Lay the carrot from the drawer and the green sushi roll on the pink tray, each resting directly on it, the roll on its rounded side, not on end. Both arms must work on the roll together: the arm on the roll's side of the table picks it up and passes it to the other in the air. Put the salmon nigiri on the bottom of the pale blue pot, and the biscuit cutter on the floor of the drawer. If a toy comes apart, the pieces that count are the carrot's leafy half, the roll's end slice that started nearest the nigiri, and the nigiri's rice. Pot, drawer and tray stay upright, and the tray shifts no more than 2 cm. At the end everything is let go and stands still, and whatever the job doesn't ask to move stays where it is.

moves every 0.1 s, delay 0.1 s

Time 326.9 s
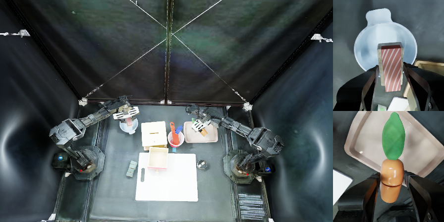C565 R560786354500600499577500564034 L448789367501600499595500532036

R499511507 L496508501
R500508506 L496505500
R500507505 L495503500
R500507505 L495502500
R500507505 L495502500
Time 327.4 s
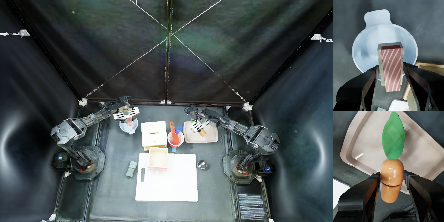C565 R559791355500600499577500564034 L448790367501600500595500532036

R500507505 L496501500
R500506505 L496501500
R501503504 L497501501
R501500504 L498501500
R501499503 L498501500
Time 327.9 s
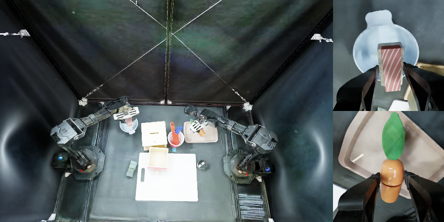C565 R559794356500600499577500564034 L447791367500600499595500532036

R501499504 L498501500
R501499503 L498501500
R500499503 L498501500
R501499503 L498501500
R501499503 L498500500
R501498503 L498500500
R501499503
R501498503
R501498503
R501499503
R501499503
R501498503
R501499503
R501499503
R501498503
R501499503
R501499503
R501498503
R501498503
R501498503
R501499503
R501499503
R501501503 L498502500
R501503502 L497505500
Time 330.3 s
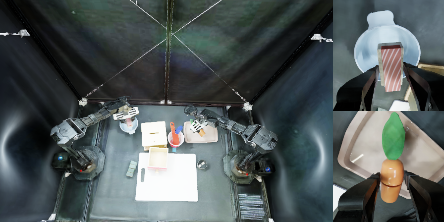C565 R559794356500600499577500564034 L447791367500600499594500533036

R501503502 L497505501
R501504502 L498506501
R501505501 L497507500
R501504501 L498507500
R501504501 L499508500
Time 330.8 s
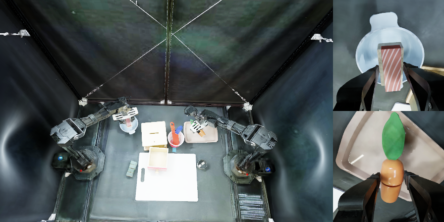C565 R559796356500600499577500564034 L445793367500600499594500533036

R501504501500501501490 L498510500
R501505501 L498510500
R501504502 L499511499
R501505502501502500490 L499512499
R501504501 L499511499
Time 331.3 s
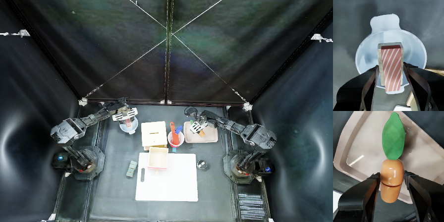C565 R559798356500600499577500564034 L445795368501600500594499533036

R500504501 L499512499
R500504501 L500512499
R500504501 L500512499
R501504501 L499512499
R500505500 L499512498
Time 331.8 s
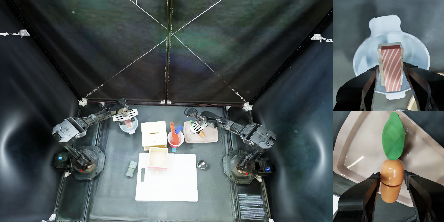C565 R559800356500600500578500563034 L445798368501600500594499533036

R500504500 L499511499
R500504501 L499512499
R500505501 L499513499
R500504501 L499512499
R500505501 L499512499
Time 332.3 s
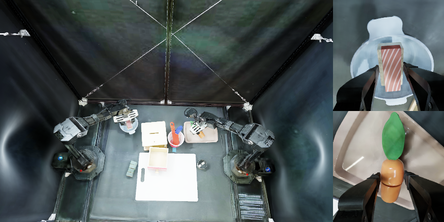C565 R559803356500600500578500563034 L445801368501600500594499534036

R500505501 L499512499
R500504501 L499511498
R500505501 L499508498
R500506501 L499506499
R500500500 L500500500500500500490
